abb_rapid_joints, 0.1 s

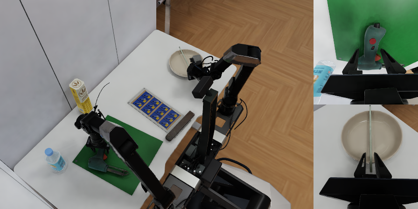R joints 22 82 -19 -10 -44 46, 254 -352 51, 64 -49 -59, -62 -78 -3, 25. L joints -6 127 -108 70 4 57, 370 302 28, -4 8 -100, -90 -44 0, 63. Camera -158 613 1237, 31 -46 -83, -83 -56 0
T_ROB_R: MoveAbsJ [21.8,81.9,-19.3,-10.3,-43.6,45.7], vmax, fine, tool0;
T_ROB_R: g_MoveTo 24.6;
T_ROB_L: MoveAbsJ [-5.6,127.4,-107.8,70.5,4.0,57.1], vmax, fine, tool0;
T_ROB_L: g_MoveTo 62.9;

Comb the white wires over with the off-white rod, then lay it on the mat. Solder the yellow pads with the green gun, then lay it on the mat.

T_ROB_R: MoveAbsJ [21.1,82.6,-18.5,-12.1,-43.1,44.9], vmax, fine, tool0;
T_ROB_R: g_MoveTo 24.0;
T_ROB_L: MoveAbsJ [-5.6,127.2,-106.3,69.0,3.9,56.9], vmax, fine, tool0;
T_ROB_L: g_MoveTo 62.4;
